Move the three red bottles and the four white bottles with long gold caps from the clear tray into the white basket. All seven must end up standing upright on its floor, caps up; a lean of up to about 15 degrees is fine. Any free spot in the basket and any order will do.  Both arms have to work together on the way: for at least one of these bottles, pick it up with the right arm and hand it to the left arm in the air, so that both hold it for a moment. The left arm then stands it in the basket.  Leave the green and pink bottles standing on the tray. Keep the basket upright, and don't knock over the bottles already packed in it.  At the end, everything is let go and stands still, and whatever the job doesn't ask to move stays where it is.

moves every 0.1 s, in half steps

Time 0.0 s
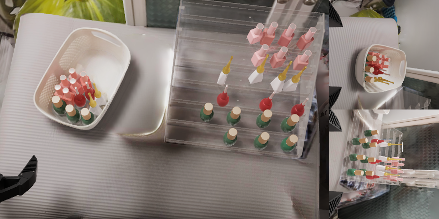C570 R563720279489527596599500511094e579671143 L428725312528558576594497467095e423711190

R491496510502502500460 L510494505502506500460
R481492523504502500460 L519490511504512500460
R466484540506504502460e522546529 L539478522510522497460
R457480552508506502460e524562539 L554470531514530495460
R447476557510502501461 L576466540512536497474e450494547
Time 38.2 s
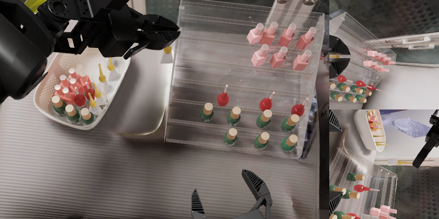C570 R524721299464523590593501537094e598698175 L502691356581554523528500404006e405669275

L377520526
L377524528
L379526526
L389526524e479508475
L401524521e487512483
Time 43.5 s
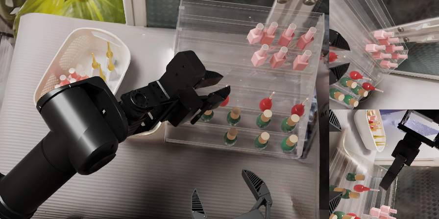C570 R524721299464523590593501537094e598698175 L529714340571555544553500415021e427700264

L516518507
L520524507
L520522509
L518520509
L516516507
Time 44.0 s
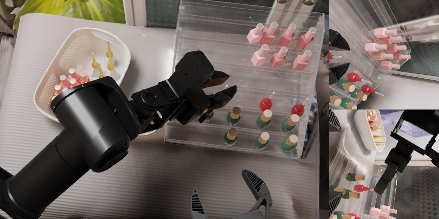C570 R524721299464523590593501537094e598698175 L533719342571555544553500415021e429700265

L510508501500500498479
L504502500502500498479
L502502500500500500486
hold
hold
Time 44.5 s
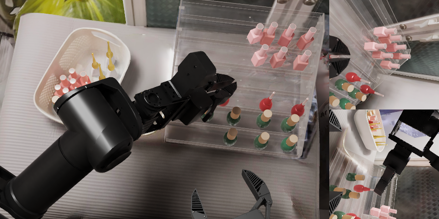C570 R524721299464523590593501537094e598698175 L534720343571554544553500415005e430700265

hold
hold
L500484500
L500468500
L500428502
L498398504
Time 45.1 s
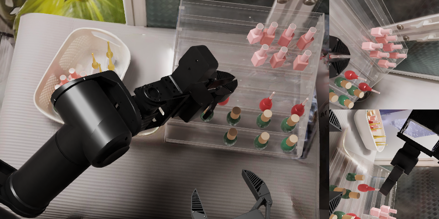C570 R524721299464523590593501537094e598698175 L534712342571556543553499415005e430698267

L457402518
L413428528504502498497
L378468542502502500497e398456499
L376488546e393456487
L373502555502502502497
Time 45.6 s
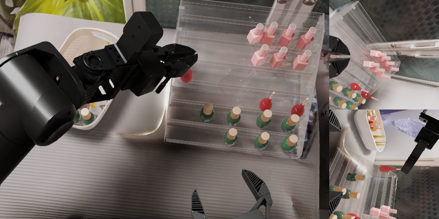C570 R524721299464523590593501537094e598698175 L511700350573554541550499413005e415688269

L379504554
L379506562502502502497
L383508566
L381508570500502502497e474472497
L383506570e486476505
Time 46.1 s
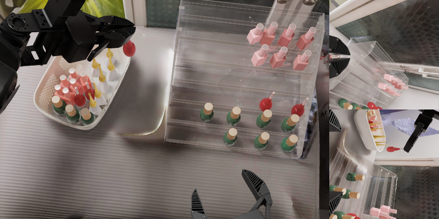C570 R524721299464523590593501537094e598698175 L481702365575554538546500411005e402679266

L393504566500500500497
L401504559
L428506542500500500497
L449502529
L477500513
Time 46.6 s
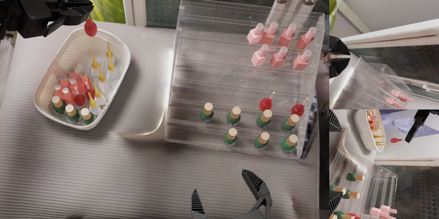C570 R524721299464523590593501537094e598698175 L462703376575554538546499411005e401675269

L494500506
hold
hold
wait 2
L502512498
L500526498
